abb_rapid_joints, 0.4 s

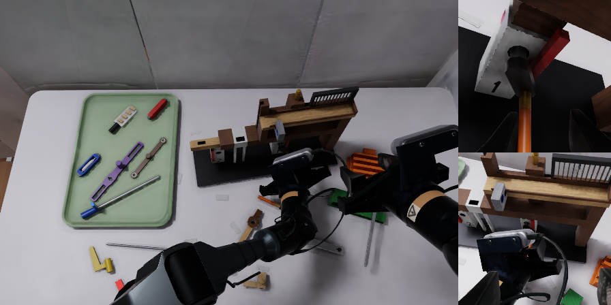R joints 26 56 -57 -12 46 14, 280 -205 329, 71 24 -66, 31 -95 -1, 62. L joints -62 148 -107 -94 -48 31, 407 -145 62, 88 -12 -46, 13 -87 47, 32. Camera 67 12 864, 41 -1 -91, -1 -100 0
T_ROB_R: MoveAbsJ [25.9,56.5,-56.7,-11.5,46.2,13.8], vmax, fine, tool0;
T_ROB_R: g_MoveTo 61.9;
T_ROB_L: MoveAbsJ [-62.4,148.0,-106.8,-94.4,-47.6,31.3], vmax, fine, tool0;
T_ROB_L: g_MoveTo 32.0;

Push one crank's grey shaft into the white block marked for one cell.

T_ROB_R: g_MoveTo 62.5;
T_ROB_L: MoveAbsJ [-67.5,141.6,-95.4,-93.6,-52.6,30.4], vmax, fine, tool0;
T_ROB_L: g_MoveTo 32.5;
